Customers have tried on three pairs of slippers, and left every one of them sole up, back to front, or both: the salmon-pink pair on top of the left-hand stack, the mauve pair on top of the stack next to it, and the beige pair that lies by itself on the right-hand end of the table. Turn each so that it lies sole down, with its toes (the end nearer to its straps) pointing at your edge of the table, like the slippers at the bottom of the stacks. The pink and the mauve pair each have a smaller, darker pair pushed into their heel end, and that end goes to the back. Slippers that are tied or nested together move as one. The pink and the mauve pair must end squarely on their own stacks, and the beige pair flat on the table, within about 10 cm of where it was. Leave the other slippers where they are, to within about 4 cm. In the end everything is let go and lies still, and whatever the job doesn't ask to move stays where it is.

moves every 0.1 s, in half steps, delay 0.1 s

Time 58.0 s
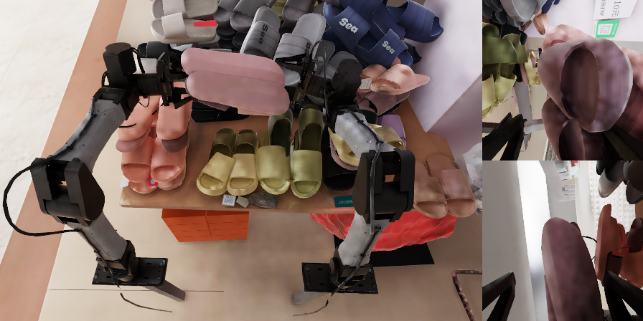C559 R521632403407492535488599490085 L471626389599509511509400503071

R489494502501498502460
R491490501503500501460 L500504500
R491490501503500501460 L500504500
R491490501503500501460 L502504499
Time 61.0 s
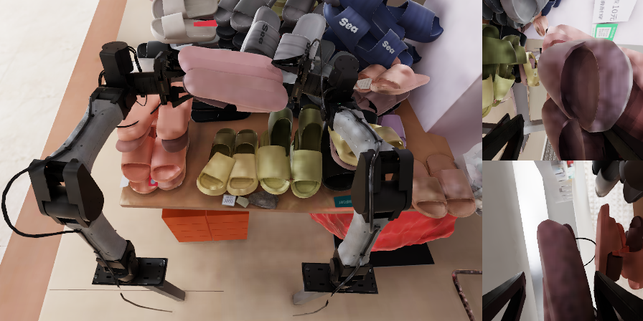C559 R519633404407495536489598485066 L469625390599509513509401505073

R505496488513496490490 L505500497507502500522
R512496488509496495490 L496502505507498500500
R519494489505496497490 L492502509507496500500
R519496489 L492502509507496500500
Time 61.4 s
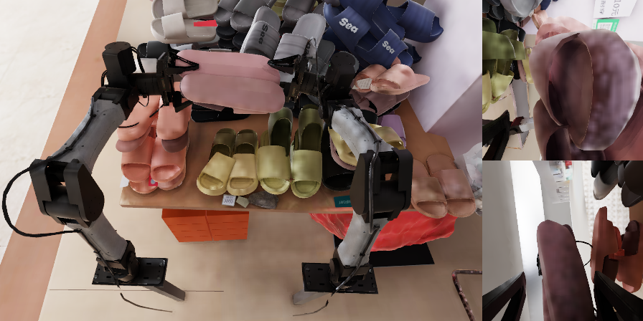C559 R517633404407497536493599490065 L471625388599509509509401505097

R516496488 L492502509507496500500
R515498489 L493502511505496501500
R513500490 L493504511505496501500
R508502493 L494504510
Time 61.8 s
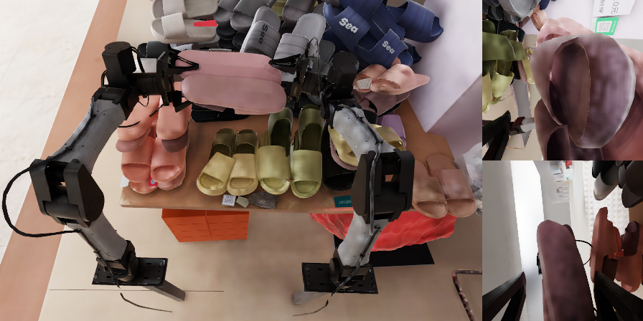C559 R518632404407497535494599491065 L471625388599509509509400503097

R502502496 L497502506
R501504497 L497502506
R499504498 L497502506
L497502506
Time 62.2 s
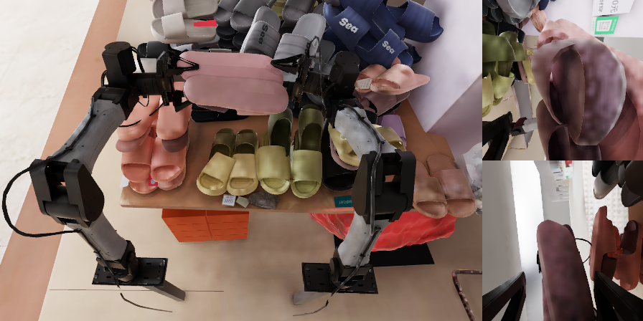C559 R519632403406497535494599492065 L471625388599509509509400501097

L497502506
L497502506
L499502505
L498502504
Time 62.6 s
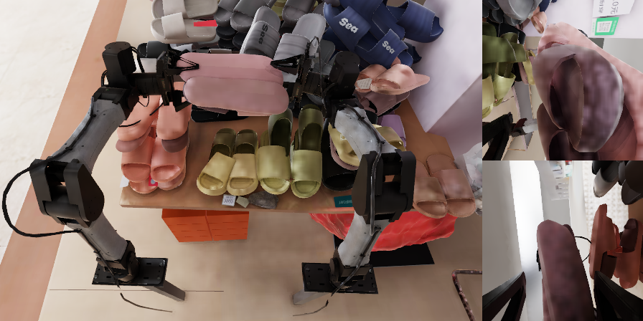C559 R519632403406498533494599492065 L471625388599509510509400501097

R499502503
R499502503
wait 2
L468496498498496504500
L436490493497494506500
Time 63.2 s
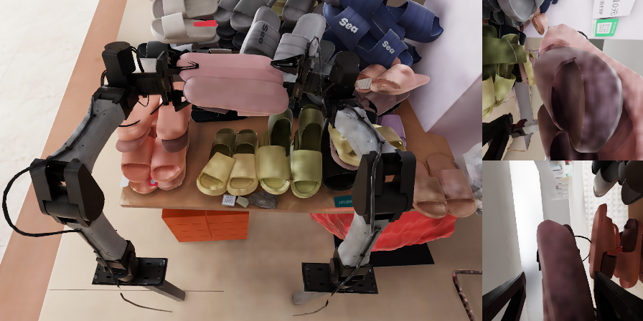C559 R519632403406498533494599491065 L470626389599510511510401504097

L407484492521486509500
L400476487548486511500
R503500494515504494490 L404478470563480521500
R507498484530506487490 L408466454579476528500
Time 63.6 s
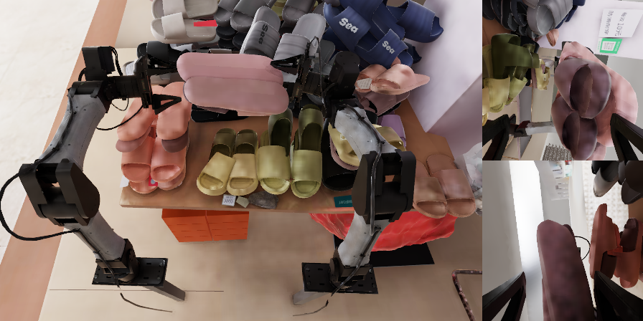C559 R519632403406498533494599491065 L454629391596517522515402510097

R509492467557510474490 L419466436583472540500
R510486457579514465490 L428490428573470546500
R505482453596516458490 L448518431562470552500
R502482455603518454490 L460534435555470558500
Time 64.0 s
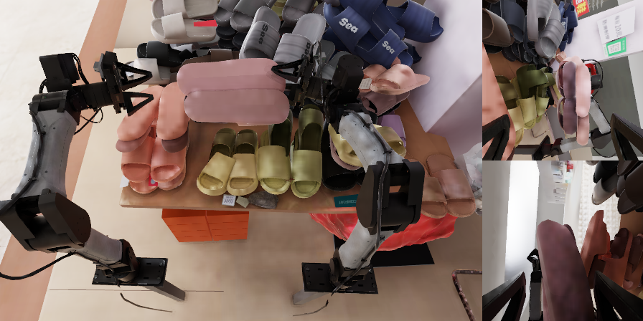C559 R520631398407500537503600508065 L441623383589520542531407480097

R495488459602524452490 L472544435548472562500
R483492459601526451490 L474546436546472568500
R474494460598530450490 L472556440541472571500
R471492462598534450490 L473562442535470572500
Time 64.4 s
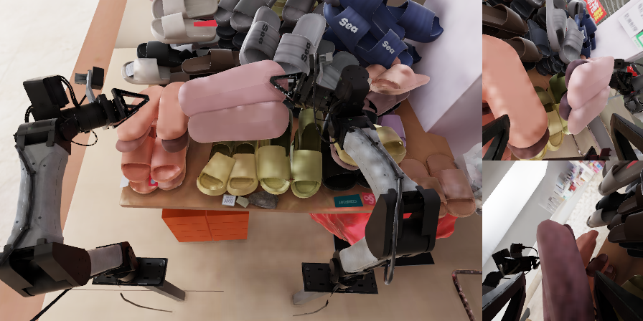C559 R520626388412499547529578555065 L435627371570532564564432463097

R467492464596540451490 L470566444530470575500
R465492467596546451490 L467568443525470575500
R460494470596552451490 L461562449521470569500
R459496473594556450490 L458558455519470561500
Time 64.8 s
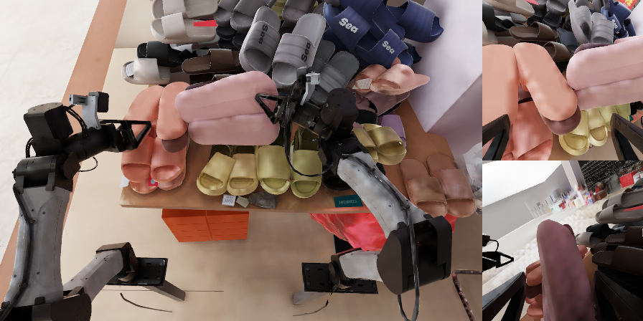C559 R512624377419494558552539576065 L432634360547540579587467465097

R458506476590562448490 L462550467514474548500
R461512476588566444490 L467544475509478539500
R462526478585570439490 L479536487503484526500
R462536478582572434490 L487532494499490514500
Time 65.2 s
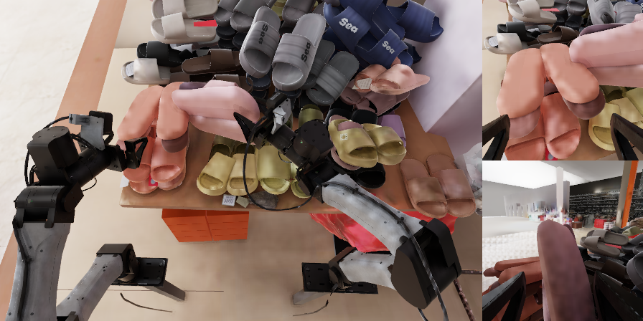C559 R500626367429482569570493571065 L428637354528540587596492473097

R460560484574572425490 L492530498495494507500
R455592487564572414490 L498526497
R454622488552570403490 L502524496
R453634486545566395490 L504524495
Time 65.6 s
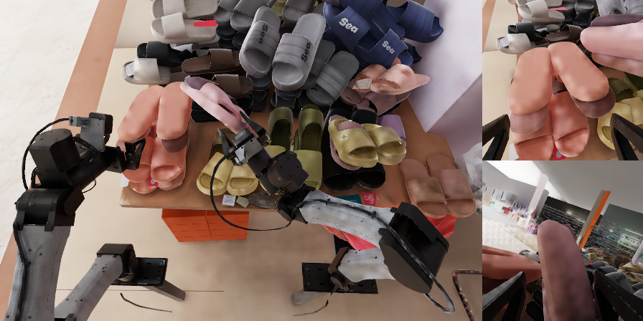C559 R491632359444472578578452539065 L426638354523541588597496477097

R458638483541556391490 L504520495
R458640480534550388490 L505510497
R463646480528540384490 L503504498
R463650480522532383490
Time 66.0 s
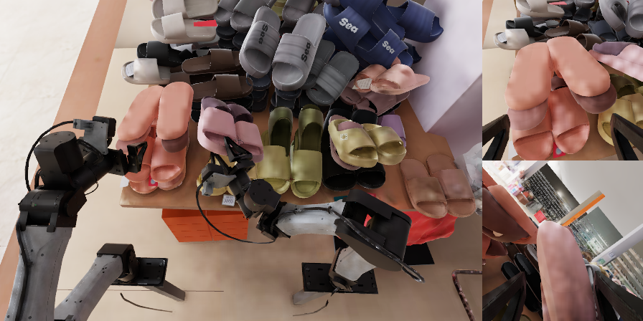C559 R482652355454484587553416513065 L427640353523542588597496476097

R471632482516522396490
R477616484511516408490
R489580493509512437460
R497552502506512459460
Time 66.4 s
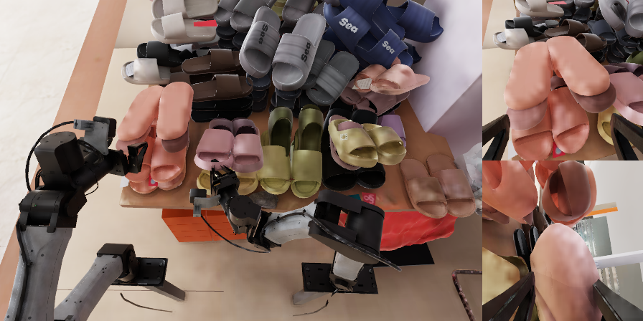C559 R476669350456499590513401505048 L427641353523542588597496476097

R500534507504510472460
R502532508505510476460
R502530508506510478490
R502530508506510478490
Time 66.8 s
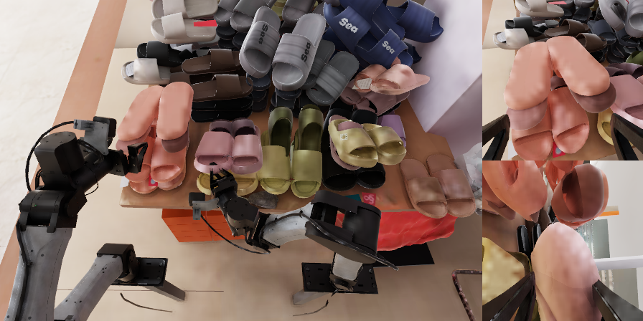C559 R476671350456500590507400504047 L427641353523542588597496476097

R505526509504508479490
R504518507502506487490
R506510506500504493490
R505508504
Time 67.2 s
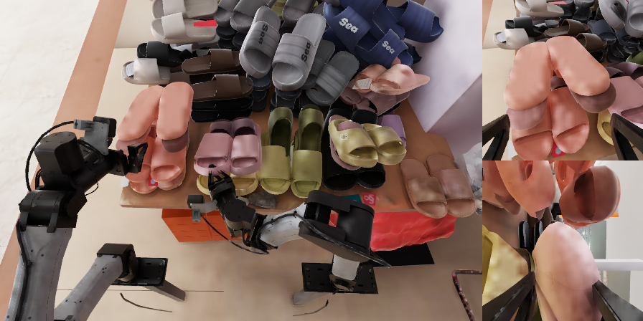C559 R475674350458502591499400502047 L427641353523542588597496476097

R504504502
R502504503
hold
hold
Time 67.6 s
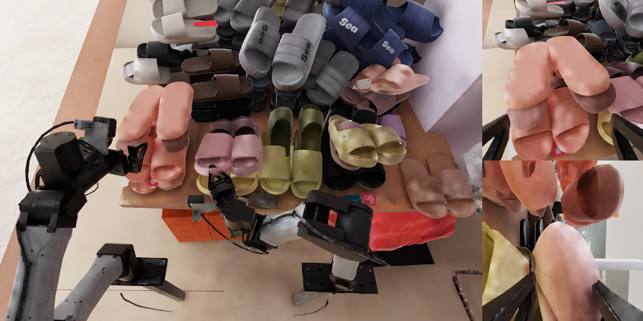C559 R475674350459502591498400502047 L427641353523542588597496476097

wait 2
R497502499504498502490
R496504498507496505490
R495508496509494504490
R492512491510490501490
R492510491508490498490
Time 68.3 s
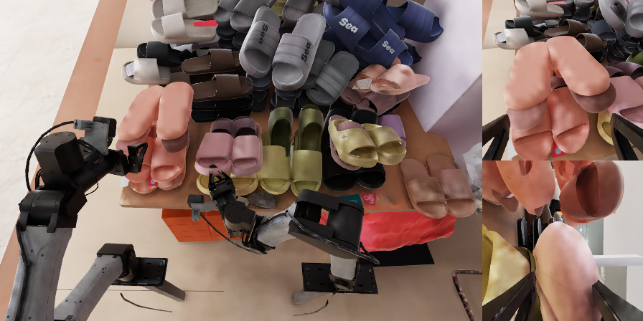C559 R476675351461498592502400499047 L427641353523542588597496476097

R491512489506488494490
R493514488504488495490
R493514488502488496490
R492516486502488496490
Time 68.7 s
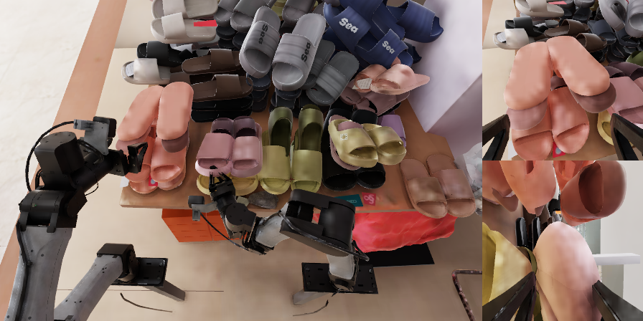C559 R476677351461496592502400497047 L427641353523542588597496476097

R493520488502488496490
R493520488502488496490
R492520486500488496490
R492522486500488496490
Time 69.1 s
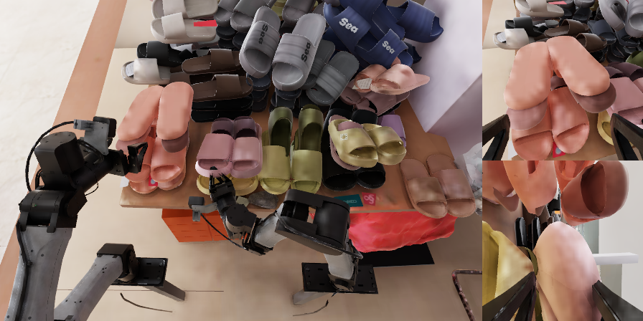C559 R476678351461495592503400495047 L427641353523542588597496476097

R492520486500488496490
R493520488500488496490
R493518488498488497490
R492516486498488497490
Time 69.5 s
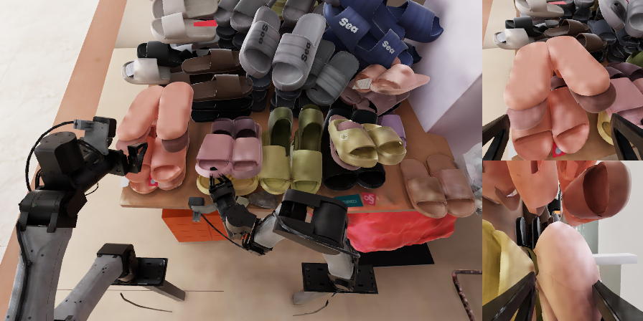C559 R475678351461495592502400495047 L427641353523542588597496476097

R492514486498488497490
R495514487498488497490
R493514488499488498490
R493510488497490499490
R490508490497490499490
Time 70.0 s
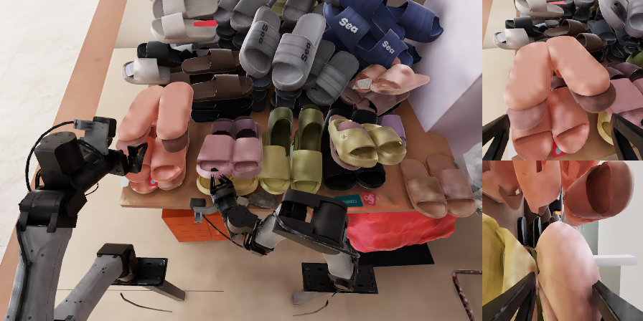C559 R476679351461495592500400495047 L427641353523542588597496476097

R490506490498492501490
R491504492498492501490
R492502493498494501490
R493502495499494503490
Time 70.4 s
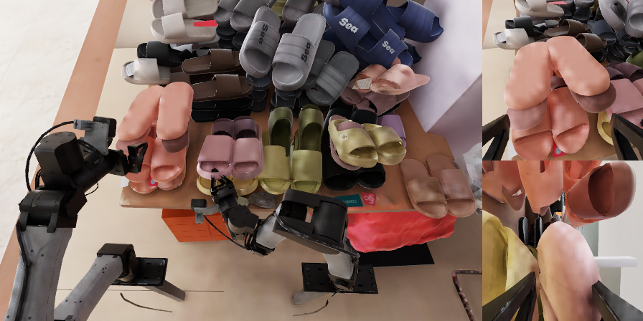C559 R476680351460496591500400495046 L427641353523542588597496476097

R493500495
R500500500500500500490
hold
hold
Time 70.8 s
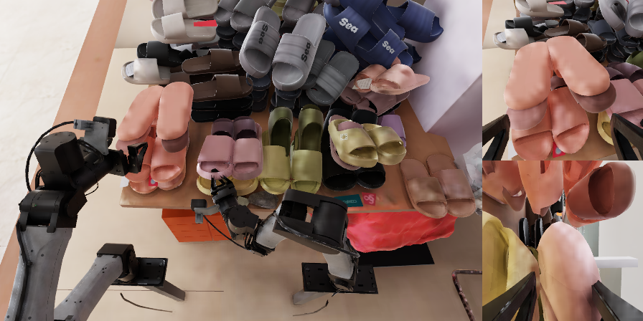C559 R476680351459496591500400495046 L427641353523542588597496476097

hold
R500494500500500500517
R500490500500500500517
R500490500500500500514
hold
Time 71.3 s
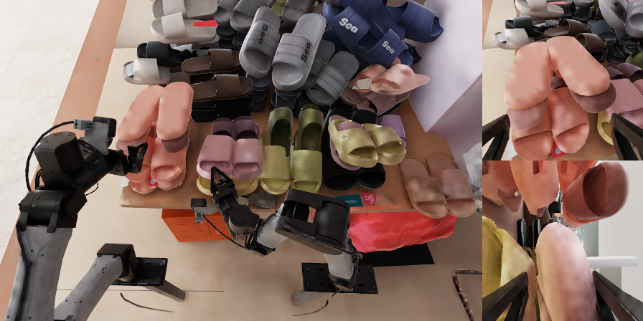C559 R476679351459495591502400495061 L427641353523542588597496476097

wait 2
R506500490
R511500480
R523496452498498497500
R536494426494498494500
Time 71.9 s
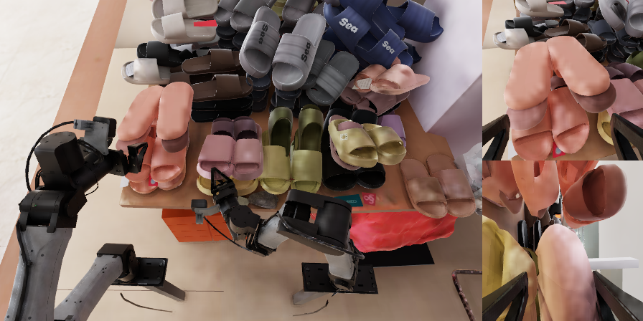C559 R476679350458495590502400495061 L427641353523542588597496476097

R546468427486478513523
R552432447479462535523
R556418470468454553510 L511502496498498501500
R553424483460448558500 L523506491498494501500
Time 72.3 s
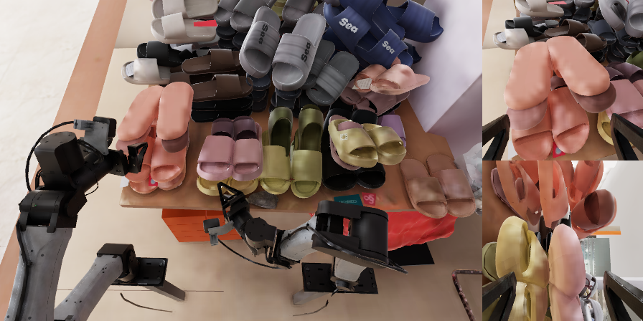C559 R483679336441505580501400507083 L427641353523542588597496476097

R557426499451450563500 L541518488495488503500
R560422504443450565500 L546530487493478504500
R573408511438456568500 L545546494490466506500
R580400511435460570500 L538558506488454507500
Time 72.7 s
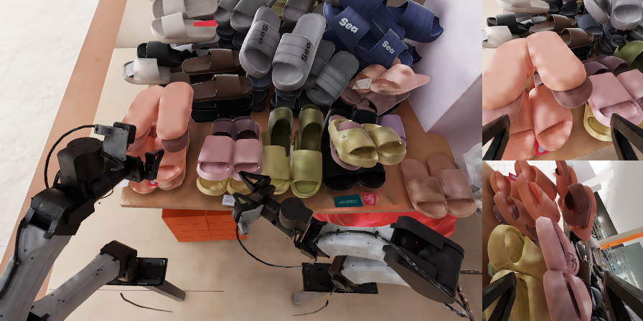C559 R494672338425507566521408533083 L437643350527544585596497471097

R593392504432464570500 L529570522489448509500
R597386499430466566500 L521570532492448509500
R601368487432468565500 L508554534497454506500
R604362479431468561500 L507538535501462502500
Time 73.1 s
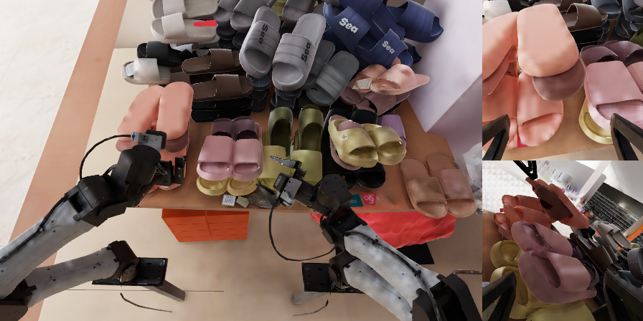C559 R516660344417503555545446571084 L449656351510554584599503487097

R592382467435470547500 L501524530502472499500
R577400462438470536500 L500516523502480499500
R555418463455474526500 L498510513503488501500
R543430470469480518500 L498504508503492501500
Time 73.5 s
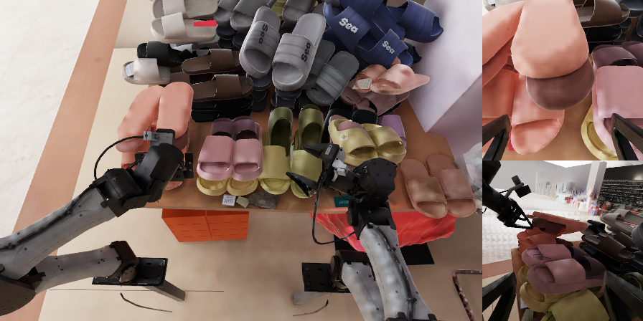C559 R533645343411499546546490588084 L450661356499555584600504499097

R524452481484488509500 L496502505501494502500
R512464493 L498502504
R508472502 L498502504
R509472511511508498500 L498502504
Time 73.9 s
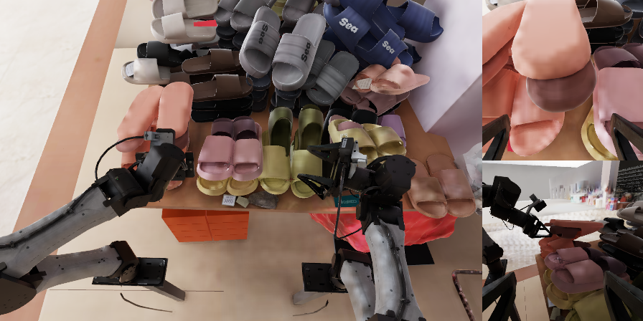C559 R536641338407499536536505593084 L450661356498555584600504500097

R511472515512512497500
R512472516514514496500
R511476515514512496500
R508486514510510497500
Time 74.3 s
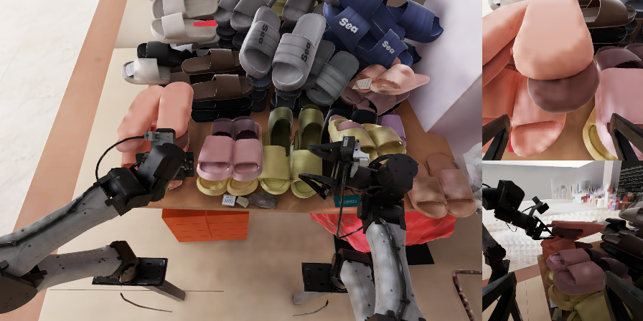C559 R536639338407499536536505593084 L450661357496554584600504502097

R506492510508508498500
R504496507506506499500
R502498503
hold
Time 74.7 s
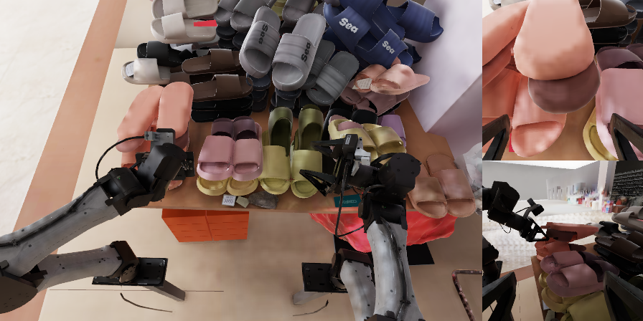C559 R537638340408498539539501592084 L450661357496554584600504502097

hold
hold
hold
hold
hold
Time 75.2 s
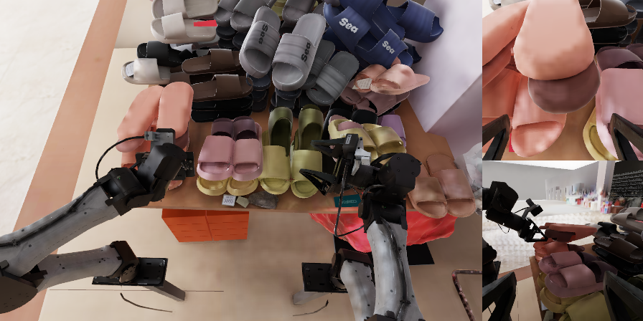C559 R537637340408498540540500592084 L450661357496554584600504502097

R499504498
R499504498
R499504498
R500504500
R500504500
R500504500
R499504498
R499504498
R499504498 L504500514
R500504500 L507502528
L507512540
L499520547
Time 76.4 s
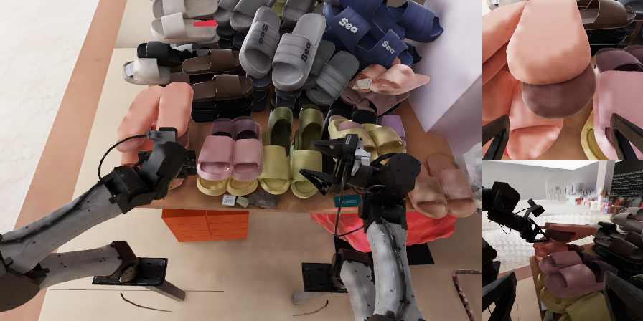C559 R537638340408498540540500592084 L451662359496554584600503503097

L497528546
L495540542496504505500
L494546534493506508500
L494546526492506509500
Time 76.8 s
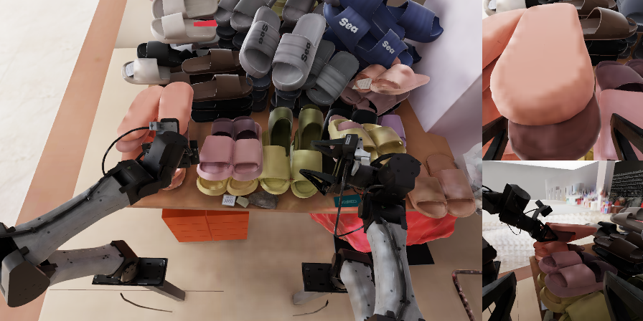C559 R537638340408498540540501592084 L452663367496552586600500504097

L494536517492506507500
L494538513492504507500
L492538507491504505500
L493538504490504506500
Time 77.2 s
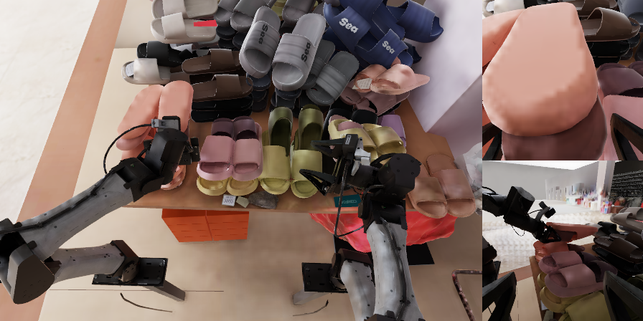C559 R537638340408498540540501592084 L452664370496551586600501504097

L493536504490504506500
L493536504490504506500
L493536504491502505500
L492536502491502505500
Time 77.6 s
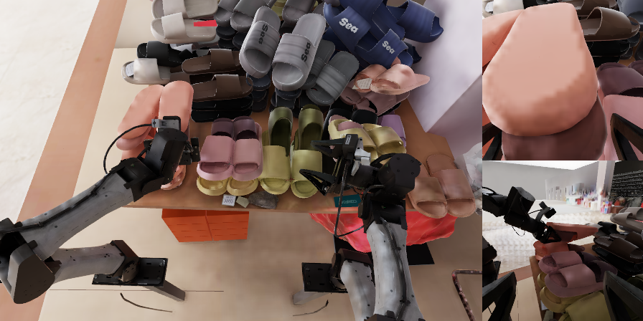C559 R537638340408498540540501592084 L452664370496551586600502503097

L492536502491502505500
L492536502491502505500
L490530490491502505500
L488526479491502505500
L488532484491502505500
L489536493492502502500
L492528502494502501500
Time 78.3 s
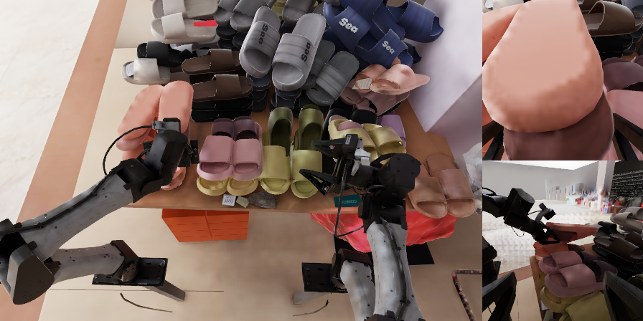C559 R537638340408498540540501592084 L451666369496553585600504503097

L498520508
L495518507
L494518506
L493518504
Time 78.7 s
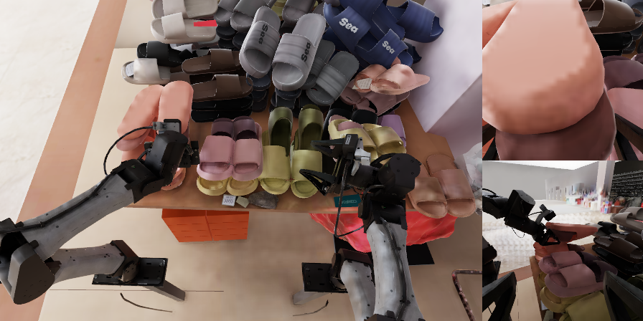C559 R537638340408498540540501592084 L451667369496553585600503502097

L493518504
L495518503
L495518503
L495518503
L494518501
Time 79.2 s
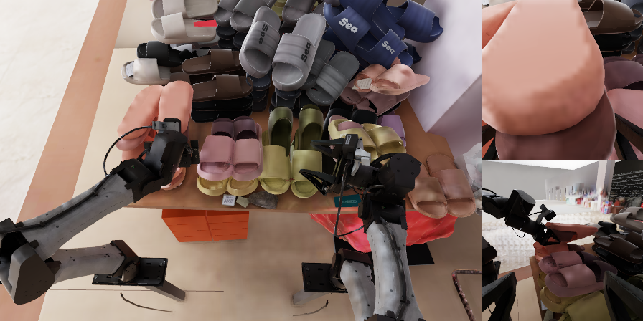C559 R537638340408498540540501592084 L451667370497553585600502502097

L494518501
L496518500
L494518501495500503460
L496518500495500503460
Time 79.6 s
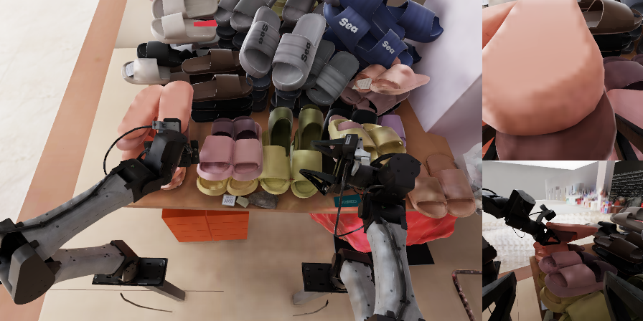C559 R537638340408498540540501592084 L451667370497553585600502502097

L501518497495504503460
L500516496497502502460
L500514496497502502460
L500512496497502502460
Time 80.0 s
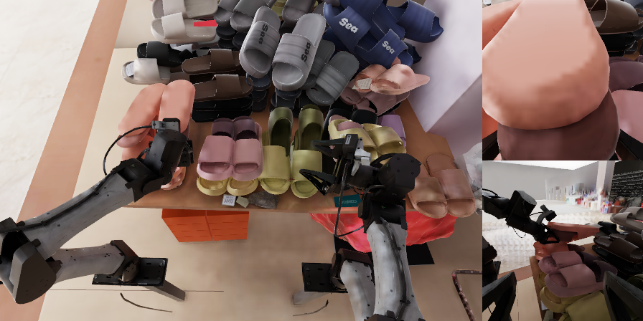C559 R537638340408498540540501592084 L450668370496553585600503503069

L500512496497502502460
L501512497
L501510497
L501510497
L501510497
L501510497
L501510497
L501510497
L501510497
L499500494500502512490
L498488489504502523490
L498482485505502536490
L494474482508502549490
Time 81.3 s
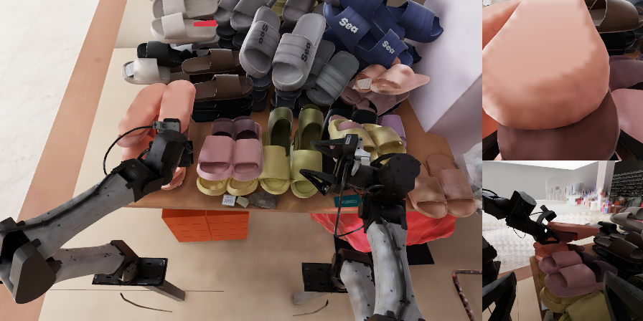C559 R537638340408498540540501592084 L450668370495553585600506502069

L492460479512506565490
L490448478515510577490
L489438481522514586490
L485426486528518588490
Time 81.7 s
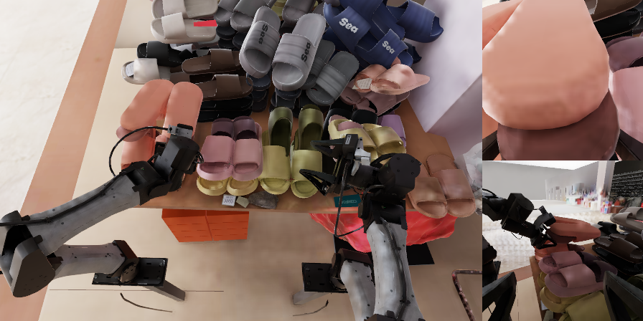C559 R537638340408498540540501592084 L452668367489550586594533493069

L481420490535522588490
L480412493542526584490
L479402491545530578490
L481398490547536572490
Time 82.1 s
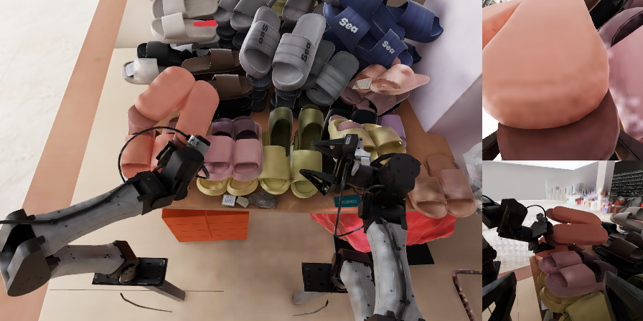C559 R537638340408498540540501592084 L455667366491536593571568480069

L488404491545542566490
L498418492543548563490
L508426498542558552490
L519430501541566543490
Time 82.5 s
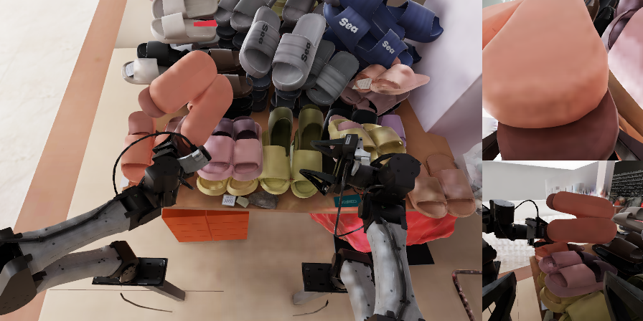C559 R537638340408498540540501592084 L454661366508517598540590481069

L534424499543576530490
L547418493545584518490
L562416487544594509490
L571418479541602504490
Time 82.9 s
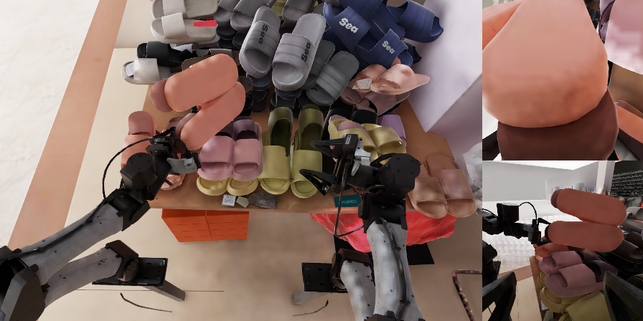C559 R537638340408498540540501592084 L452661370530511595517597483069

L576422476538606498490
L574428473535608496490
L571420470533608493490
L567406472533608490490
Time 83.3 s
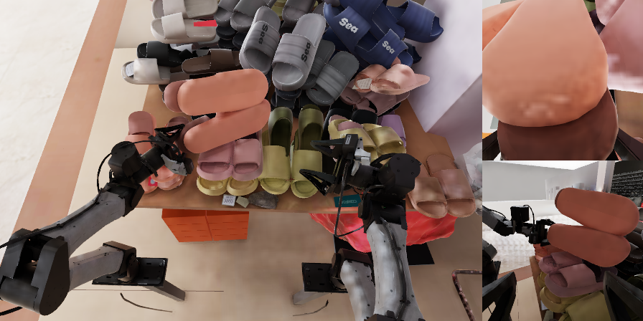C559 R537638340408498540540501592084 L459662373571503570508599487068

L560400472530598487490
L549410469522588490490
L534426471514570492490
L523434480509554495490
